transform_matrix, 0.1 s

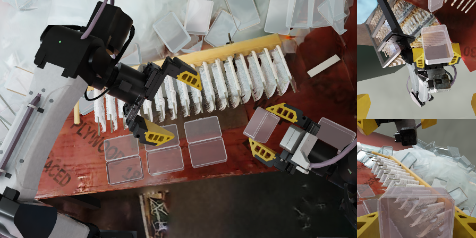R 223 -73 230, 51 86 1, 80 -48 35, 58. L 233 75 294, -22 -79 -56, 73 -52 44, 94. Camera -4 -4 933, 32 12 -94, 4 -99 -12
right matrix: -0.309 0.805 0.507 0.223 0.174 -0.476 0.862 -0.073 0.935 0.354 0.007 0.230; gripper: 0.058
left matrix: 0.640 0.734 -0.225 0.233 0.316 -0.519 -0.794 0.075 -0.700 0.438 -0.564 0.294; gripper: 0.094

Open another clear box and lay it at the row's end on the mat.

right matrix: -0.313 0.869 0.384 0.217 -0.073 -0.425 0.902 -0.037 0.947 0.254 0.197 0.276; gripper: 0.045
left matrix: 0.449 0.854 -0.263 0.250 0.339 -0.436 -0.834 0.064 -0.827 0.285 -0.485 0.299
